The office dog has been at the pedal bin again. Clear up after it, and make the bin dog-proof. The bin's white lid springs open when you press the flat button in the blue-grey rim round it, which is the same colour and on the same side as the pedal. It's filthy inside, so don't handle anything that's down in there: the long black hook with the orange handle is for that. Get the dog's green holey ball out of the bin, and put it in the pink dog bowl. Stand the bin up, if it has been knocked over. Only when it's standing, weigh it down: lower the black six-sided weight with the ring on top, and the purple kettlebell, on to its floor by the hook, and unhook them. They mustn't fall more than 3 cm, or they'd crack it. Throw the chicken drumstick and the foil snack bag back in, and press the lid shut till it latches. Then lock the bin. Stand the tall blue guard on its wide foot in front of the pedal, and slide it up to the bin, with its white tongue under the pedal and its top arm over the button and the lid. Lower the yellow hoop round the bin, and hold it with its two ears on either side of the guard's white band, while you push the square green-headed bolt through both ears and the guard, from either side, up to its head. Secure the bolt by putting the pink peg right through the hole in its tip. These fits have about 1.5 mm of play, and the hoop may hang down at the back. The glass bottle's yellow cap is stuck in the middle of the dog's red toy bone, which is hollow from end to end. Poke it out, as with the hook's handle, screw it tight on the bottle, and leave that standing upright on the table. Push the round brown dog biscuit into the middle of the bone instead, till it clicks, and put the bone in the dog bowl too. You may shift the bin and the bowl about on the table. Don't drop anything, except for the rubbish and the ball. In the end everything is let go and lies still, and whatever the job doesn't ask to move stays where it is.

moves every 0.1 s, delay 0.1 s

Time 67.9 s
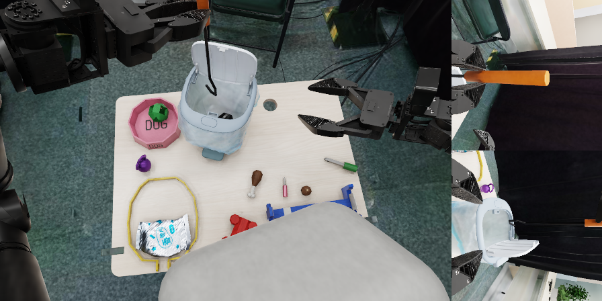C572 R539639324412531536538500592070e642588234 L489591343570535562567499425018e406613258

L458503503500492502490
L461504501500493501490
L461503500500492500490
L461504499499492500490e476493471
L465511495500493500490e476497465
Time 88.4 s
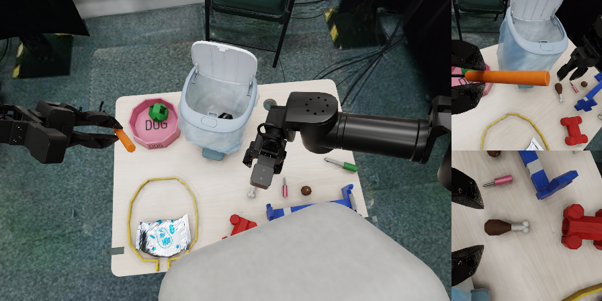C572 R524712304495599487405500531055e599612281 L438654312555580523466547419018e379595215

L491525488503508508490e500504497
L491524489503508508490
L490527488504510509490
L492523489503507507490
L492524488503507507490
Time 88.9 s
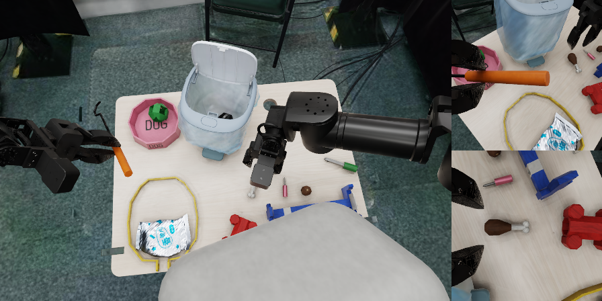C572 R525712304495599487405500531055e599612281 L432668305543588521444545430018e379596213

L489528486504510510490
L492524487502508508490
L492524487503508508490
L489528486505510510490
L492524486502508507490
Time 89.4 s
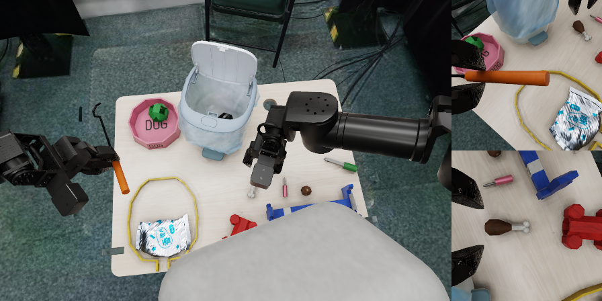C572 R525712304495599487405500531055e599611281 L427680300532592522428539443018e379595212

L492524486502508507490
L489528487504510510490
L493524486502508508490
L494523487503507507490
L489528487505509510490
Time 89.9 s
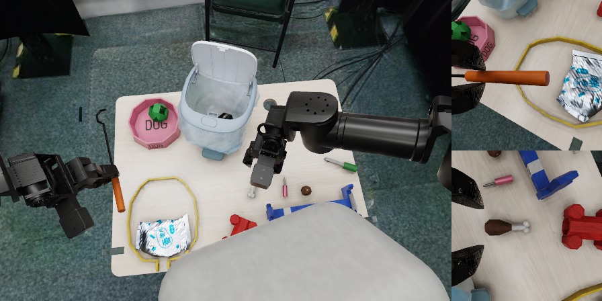C572 R525712304495599487405500531055e599611281 L423691294522595522416530456018e379594211

L492525484502508508490
L494524485502508507490
L490527487505510510490
L493524485503508508490
L494525484502508507490
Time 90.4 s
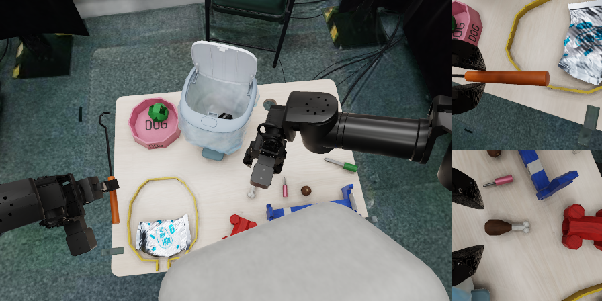C572 R525712304495599487405500531055e599611281 L417704288509596528405516473018e379594209

L489528486504510510490
L494525485502507507490
L498523487501506505490
L496521492503506505490
L497522490502505504490
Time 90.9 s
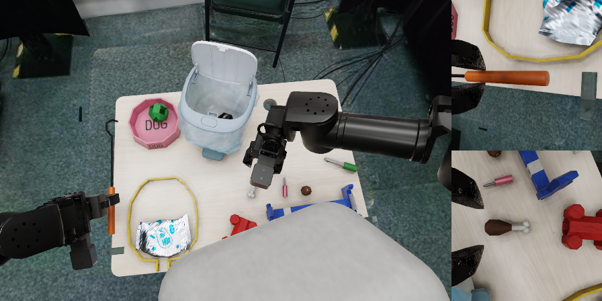C572 R525712304495599487405500531055e599611281 L413715283499595533401503488018e379597208

L498516492500503503490
L500513496
L500512499
L501512499
L501510499
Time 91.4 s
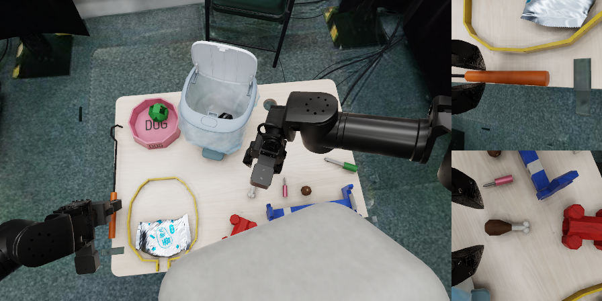C572 R525712304495599487405500531055e599611281 L412723281497594534400500492018e380602208

L501508499
L500505499
L501505499
L501506499
L501507499
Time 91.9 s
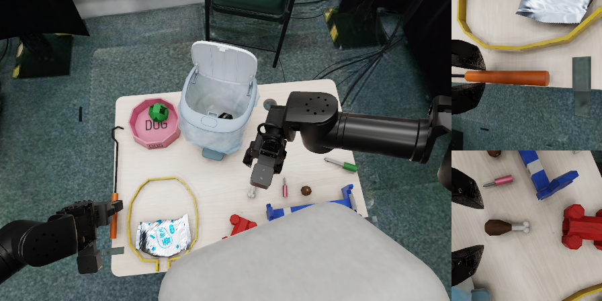C572 R525712304495599487405500531055e599611281 L412725281497594533400500492018e381605207

L501507499
L501504499500500500523
L501502499500500500523
L501501500500500500521
L501501499500500500509
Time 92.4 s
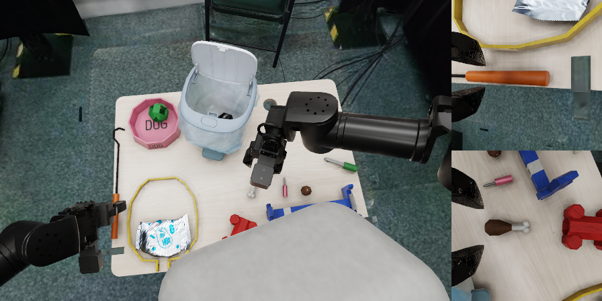C572 R525712304495599487405500531055e599612281 L412727281497594533400500492034e381606207

hold
hold
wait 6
R500508499 L501486495499498500500
R499516498 L501472490498495500500
R497519496 L500469490499496500500
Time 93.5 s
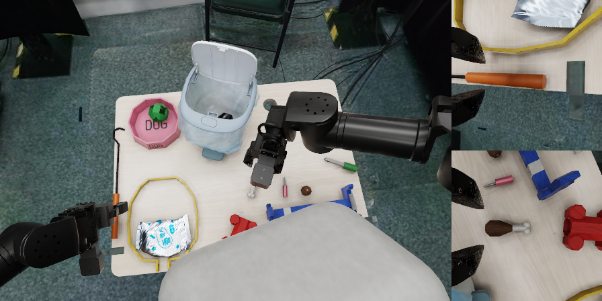C572 R525714304496599487405500531055e598612281 L413724279496595532401500489039e381604207

R496520495 L500481494497491500500
R496522496 L501491495493485501500
R497520496 L504495501493483500500
R498517497 L507496504494483499500
R497514498 L504498503494483500500
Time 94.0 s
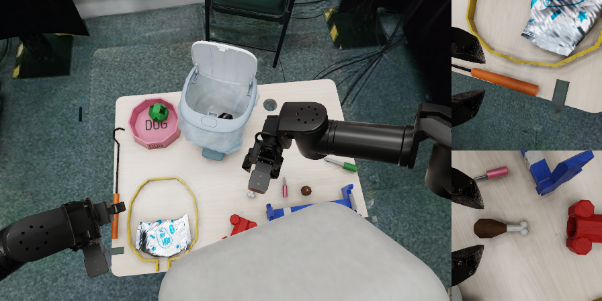C572 R524723303496599486405500531055e595616281 L414717275490597520406497467039e380601208

R497513497 L505498504494483500500
R497508498500499500460 L505498504494482500500
R498504499500499500460 L505498504494482500500
R498501500501500501460 L505498503494482500500
R498501500501500501469 L505498503494482500500
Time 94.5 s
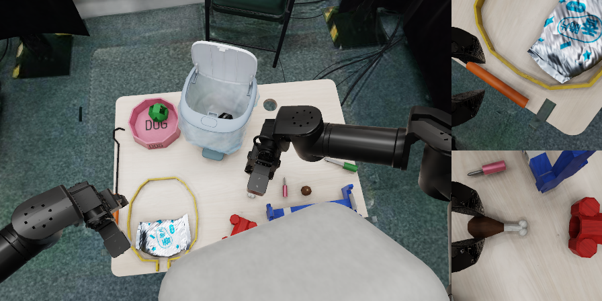C572 R524727302496599486405501531032e594617281 L416717274485599503421490440039e383611210

R498486499500500501469 L504498503495485500500
R498471499500500500469 L504499503496488499500
R498461502 L503499503497489500500
R497473502e510495497 L502498503498492500500
R497474503499504502490e512498495 L503498502497492499500
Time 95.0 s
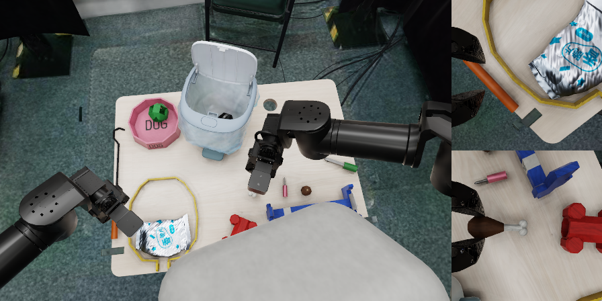C572 R524717302497599486405501531032e598614281 L417717274486599491437484424039e386618212

R497469501498508503490 L502498502496489500500e508514502
R496466502498508504490 L503498503496488500500e508515502
R495468503497511505490 L505499501495486500500
R496469505495515506490 L504499500494483500500
R496468507494517506490 L507499502494482500500
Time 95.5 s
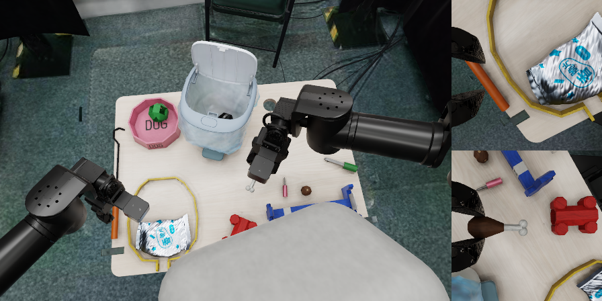C572 R523702303489598482411498545032e604611279 L419717273489597479454476414039e389624213

R495468508494517506490 L506498502494482500500
R494467508495517506490 L507498502494482499500e507507513
R494468508495517506490 L506498502493482500500e505503515
R493468508495517507490e510501492 L505498501493483501500
R492469510495517507490e508502492 L508499501493483500500
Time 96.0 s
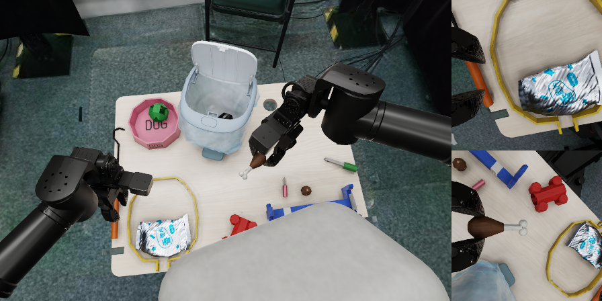C572 R521687306473593477430497571032e610608276 L421716272498594465484465408039e393629218

R492470509494517506490 L508499500493482500500
R492470510494517506490 L508498501494482500500e503499515
R490471513496518507490 L508498501494482500500e501495516
R490472515497518506490 L504497501493483501500
R489474516499518505490 L507498499493483500495
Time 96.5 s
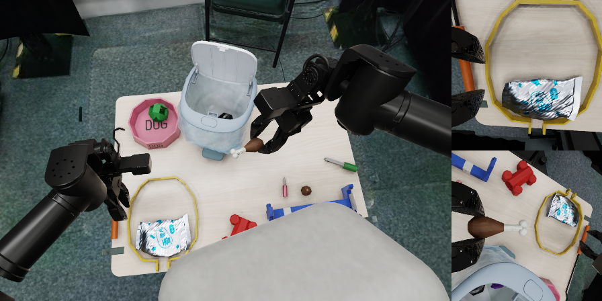C572 R518673310458588478453500588032e613608274 L425716271510589455510455411039e396631224

R488474518501519505490 L511498499493482500495
R486477519501519505490 L515497498493482500500e504498513
R485480521501518505490e490511503 L520496498493482500500e503496514
R483485523501518504490e485515505 L510497499496491501500
R481488524501518505490 L503499501
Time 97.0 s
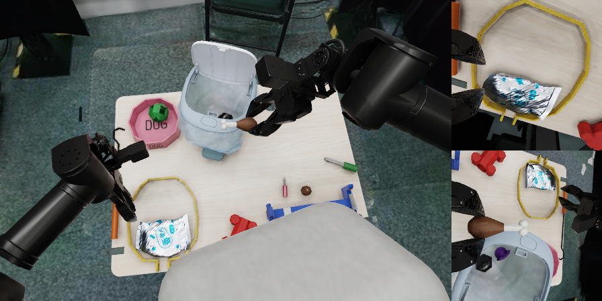C572 R512662321446584495489499599032e611609275 L432714269526582449537443427035e398631229

R480492525501518505490
R482496526500519505490 L500499502e494490507
R483500524500517505490 L500499502e493487508
R486502520500514504490 L495498503
R489503516500512503490 L497499501
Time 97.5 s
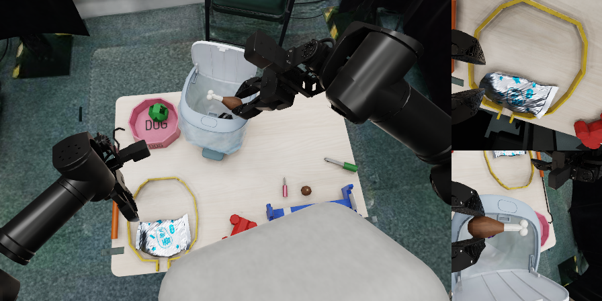C572 R503659333441579513520498598032e601618277 L433714269527582449538442428035e397629232

R493502509500507502490
R494502507500506502490 L499499501e495489506
R495502509500507501490 L498499501e494487508
R494502508500506501490e491504502 L495498503
R495501507500505501490e495501502 L497499502
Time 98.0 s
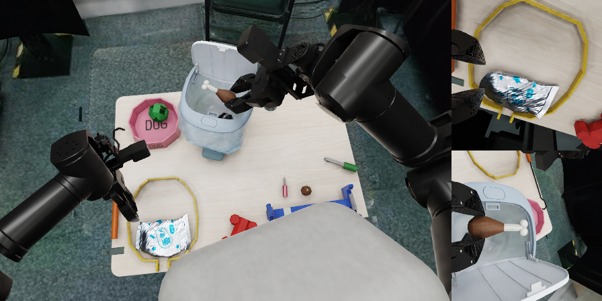C572 R500661337441578521533499594032e594624277 L433714269527582449538442428035e396626233

R497501507500504501490
R496500507501504501490
R497501506501504501490 L499499502e496490506
R497502505500504501490 Le496489507
R499502506500503500490 L496499501
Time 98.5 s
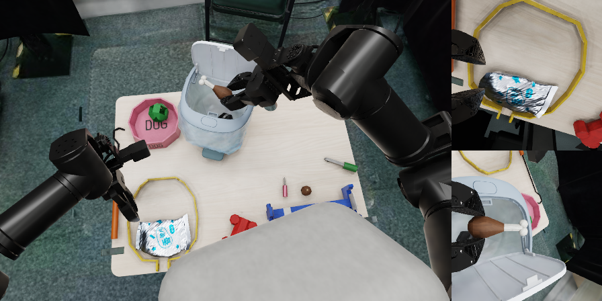C572 R498661340441577525539500592032e591625277 L433714269527582449538442428035e395624235

R499501504e501497502
R500500502e503496502
R502499502
R502500502
R501500502
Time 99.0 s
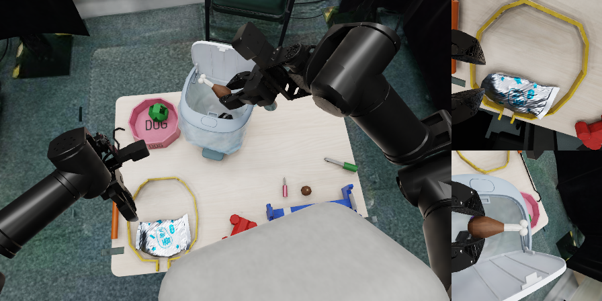C572 R497661341441577526540500591032e591625277 L433714270527582449538442428035e395623235

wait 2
R500500501501501500525 L504511493
R500500501501501500525 L508521486
R500500500500500500523 L510523482
R500500500500500500511 L509520485
L506516489
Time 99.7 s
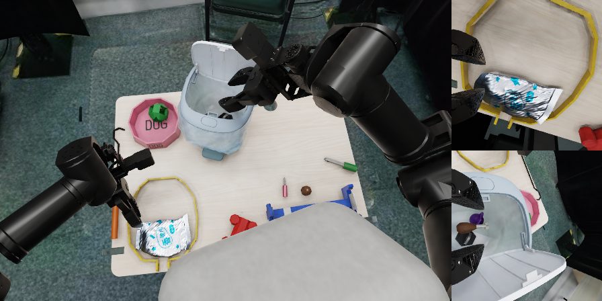C572 R497661341442577527541500591053e591625277 L435720266526582449538443427035e396625234

Re507492503 L506513490
Re507492503 L504507495500500500465
R503500503 L503503498500500500465
R501500502 L502501500500500500474
L500502501501500500487
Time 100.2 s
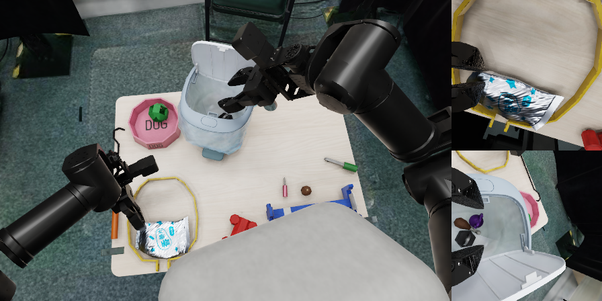C572 R497661341441577526541500591055e592623278 L437725262527582449538442428013e397628232

L500502501501500500488
L500501500500500500489
L499501500500500500489
R500501500
R500501499
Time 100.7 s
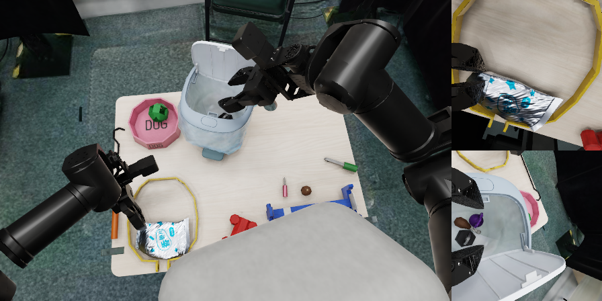C572 R497661341441577527541500591055e593623278 L437725262527582449538442428011e397628232

hold
Re503496502
R512491492499499500479e514492498 L499484498
R527481488499499500479 L500466495
R537472490502500504466 L501456495501500500491
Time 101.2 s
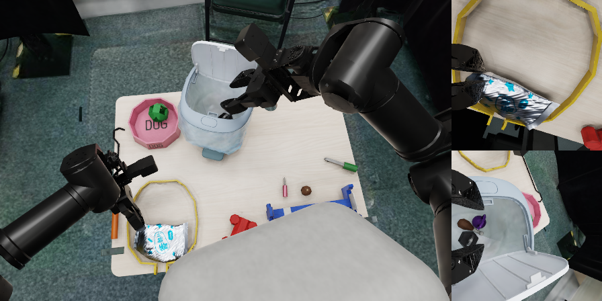C572 R500660339442577526541500591047e597621277 L437721261527582449539442428008e396626231

R540470492504500508476 L501455496501501500495
R537478500506500512476 L501472498500501500495
R531483506507499515485e547495458 L501490501
R528492508506499515490e538498459
R526494510506499515500
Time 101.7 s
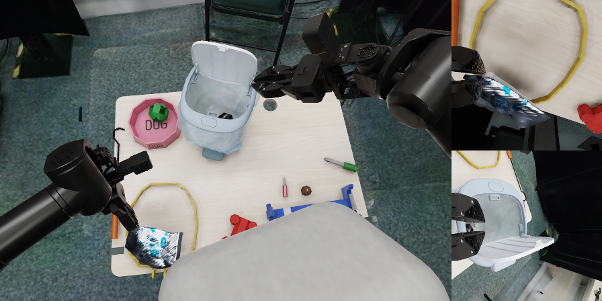C572 R516646340427561532539499592009e617619264 L437708260526582449538443428005e391620230

R524497513506500515500
R525497516506500515500 Le498494503
R519500523504500511495 Le498494503
R515503531502500507495
R507499531502500505500
